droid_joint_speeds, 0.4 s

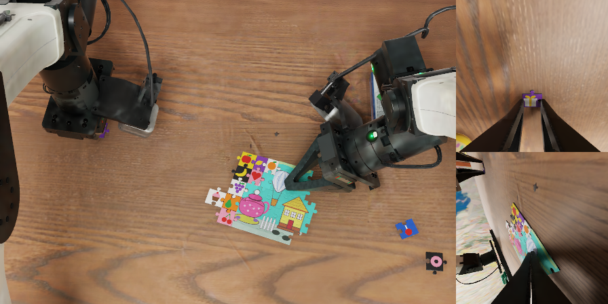R joints 14 129 73 -33 -55 3, 330 -21 12, -20 80 -57, 11 -56 -82, 0. L joints 0 125 86 -52 0 96, 397 246 13, -1 0 -100, -99 12 1, 21. Camera 5 1 850, 39 7 -92, 6 -100 -5

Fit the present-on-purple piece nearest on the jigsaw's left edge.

[0.00, 0.00, 0.00, 0.00, 0.00, 0.00, 1.00, -0.06, -0.22, 0.00, -0.07, 0.00, -0.32, 0.83]
